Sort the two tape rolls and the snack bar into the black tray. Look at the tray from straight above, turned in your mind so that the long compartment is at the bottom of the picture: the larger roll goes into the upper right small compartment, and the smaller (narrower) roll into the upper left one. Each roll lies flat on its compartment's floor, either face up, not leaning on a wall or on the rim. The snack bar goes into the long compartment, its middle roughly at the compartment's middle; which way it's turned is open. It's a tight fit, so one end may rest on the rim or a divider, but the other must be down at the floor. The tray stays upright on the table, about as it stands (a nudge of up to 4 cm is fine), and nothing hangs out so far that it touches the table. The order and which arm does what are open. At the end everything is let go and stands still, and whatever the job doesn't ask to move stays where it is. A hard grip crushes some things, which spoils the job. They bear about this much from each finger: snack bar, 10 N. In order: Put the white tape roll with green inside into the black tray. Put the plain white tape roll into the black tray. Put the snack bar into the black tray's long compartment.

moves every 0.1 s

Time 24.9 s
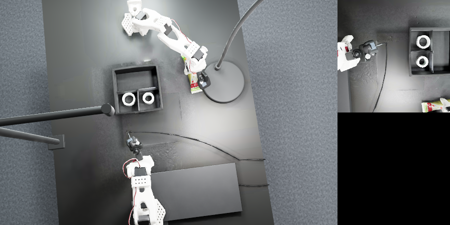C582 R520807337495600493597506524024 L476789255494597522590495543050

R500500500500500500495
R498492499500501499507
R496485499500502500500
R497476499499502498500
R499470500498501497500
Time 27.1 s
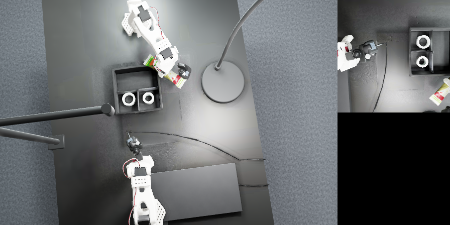C582 R494791333497600496554504584024 L476789255494597522590495543050

R477500497502483500500
R477501497501483500500
R475501497501483499500
R475500497502482499500
R475500497502482499500
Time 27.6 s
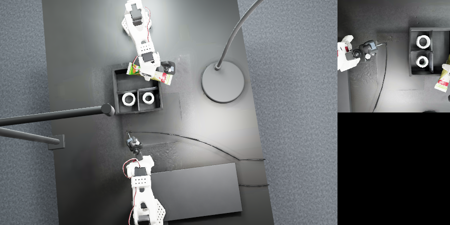C582 R480791331499600499522502597024 L476789255494597522590495543050

R475501497501483499500
R475503498501483499500
R475504498502482499500
R482511498501488499500
R491518499501494499500
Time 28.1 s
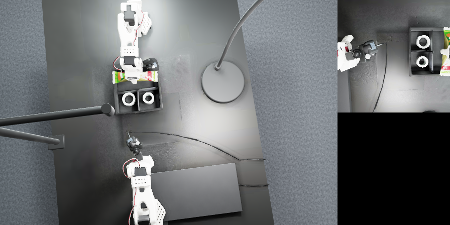C582 R468794328501600499495502600024 L476789255494597522590495543050

R494518501502495500500
R495515501501496500500
R497511501
R499510502
R500510502
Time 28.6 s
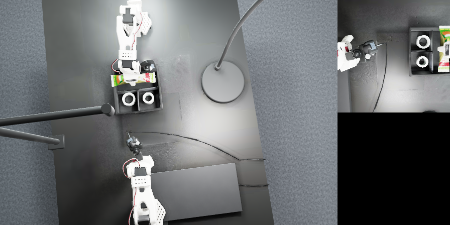C582 R467799328501600498491502600024 L476789255494597522590495543050

R500509502
R500510503
R500512504
R500510504503499500500
R500507505504499500514
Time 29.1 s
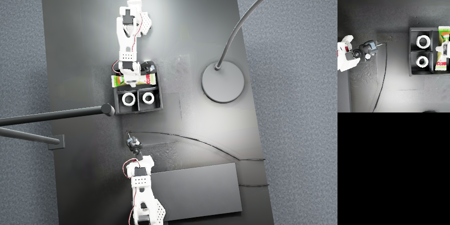C582 R467802328501600498490502599026 L476789255494597522590495543050

R500505504503500500510
R500503503502500500506
R500502502
R500503502
R500502502
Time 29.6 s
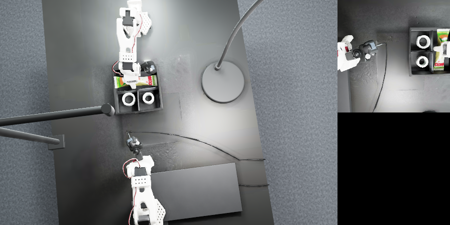C582 R467803328502600500490500600034 L476789255494597522590495543050

hold
hold
hold
hold
R500485501
R500469503
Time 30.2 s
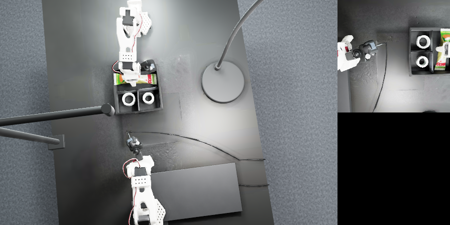C582 R467800331502600505490495599034 L476789255494597522590495544050

R500461506493500500500
R500461511489500501500
R501474518490500501527
R501486517490500501527
R501492514492500501517
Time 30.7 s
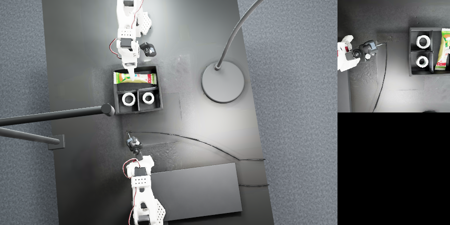C582 R467786337501599489490512599058 L476789255494597522590495544050

R501494507495500500500
R501495506496500500500
R500495508495500500500
R500496507495500500500
R501496507496500500500
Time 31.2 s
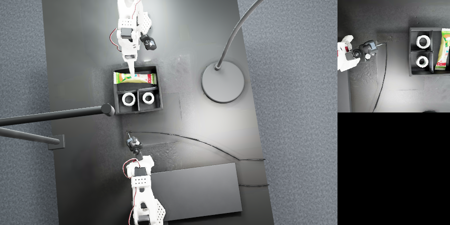C582 R467785341501598481490519598060 L476789255494597522590495544050

R501496507496500500500
R501496506496500500500
R501497507497500500500
R500497504
R500498501
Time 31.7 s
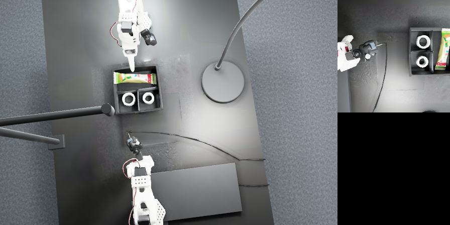C582 R467784343500597477490523597060 L476789255494597522590495544050

hold
hold
hold
hold
hold
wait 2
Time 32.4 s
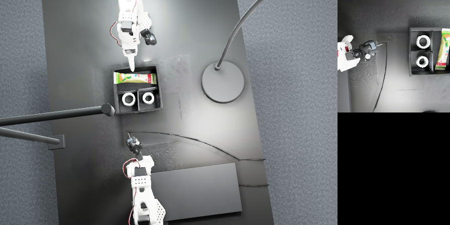C582 R467783343500597476490523597060 L476789255494597522590495544050

hold
hold
hold
hold
hold
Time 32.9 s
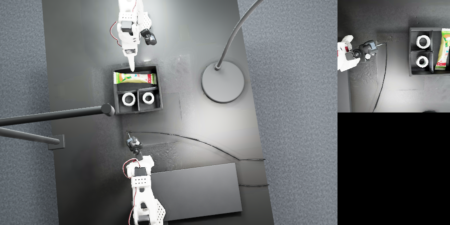C582 R467783343500597476490524597060 L476789255494597522590495544050

hold
hold
hold
hold
hold
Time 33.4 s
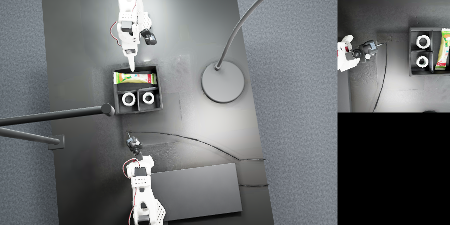C582 R467783343500597476490523597060 L476789255494597522590495544050

done
